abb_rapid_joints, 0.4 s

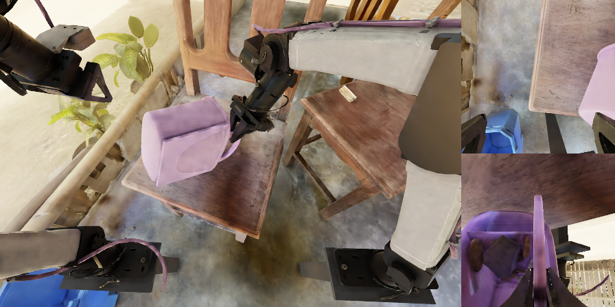R joints 36 122 101 -65 -40 92, 278 26 640, -33 55 -77, -82 -57 -5, 8. L joints 5 80 87 -79 6 16, 284 318 774, 33 -7 -94, -21 -98 0, 80. Camera -5 16 1034, 51 3 -86, 3 -100 -2
T_ROB_R: MoveAbsJ [36.2,121.6,100.9,-65.4,-39.7,91.8], vmax, fine, tool0;
T_ROB_R: g_MoveTo 7.6;
T_ROB_L: MoveAbsJ [5.5,79.6,87.4,-79.3,5.9,16.1], vmax, fine, tool0;
T_ROB_L: g_MoveTo 80.1;

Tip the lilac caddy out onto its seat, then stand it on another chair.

T_ROB_R: MoveAbsJ [32.0,124.3,96.8,-68.6,-52.3,82.3], vmax, fine, tool0;
T_ROB_R: g_MoveTo 0.0;
T_ROB_L: g_MoveTo 80.4;
